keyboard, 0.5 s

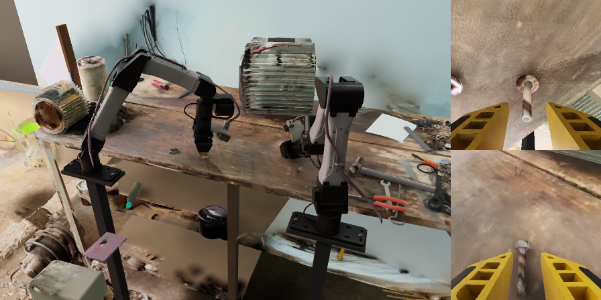R 224 700 1151, -32 52 79, 92 -3 39, 28. L -93 695 1141, -10 99 -1, 22 1 -98, 38. Camera 735, 0 52 85, 100 1 0

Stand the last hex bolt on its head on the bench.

R> f12 L> a97 f16 w38 i2 q11 l4 z14
